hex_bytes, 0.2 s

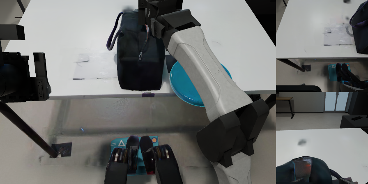R 72 380 576, 11 30 95, 99 -3 -10, 73. L -255 394 286, -3 67 74, 100 1 3, 74. Camera 611, 1 81 59, 100 -1 0

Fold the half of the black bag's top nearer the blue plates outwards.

7B78027F98087B27F9028800800800800800800009
